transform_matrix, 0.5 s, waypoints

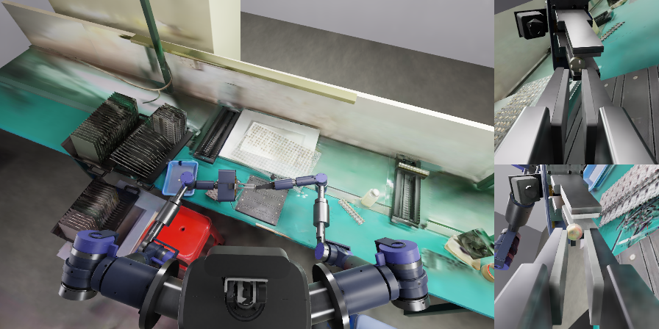R 489 -56 125, -8 97 -21, 52 -14 -84, 9. L 498 -22 121, 4 -100 -6, -85 -1 -52, 7. Camera -119 6 1272, 54 0 -84, 3 -100 2
right matrix: 0.849 0.522 -0.079 0.489 0.175 -0.137 0.975 -0.056 0.498 -0.842 -0.208 0.125; gripper: 0.009
left matrix: -0.519 -0.854 0.044 0.498 -0.073 -0.007 -0.997 -0.022 0.852 -0.520 -0.059 0.121; gripper: 0.007

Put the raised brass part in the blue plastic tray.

right matrix: 0.853 0.516 -0.079 0.488 0.178 -0.146 0.973 -0.058 0.491 -0.844 -0.216 0.124; gripper: 0.003
left matrix: -0.519 -0.854 0.044 0.498 -0.073 -0.007 -0.997 -0.012 0.852 -0.520 -0.059 0.120; gripper: 0.026
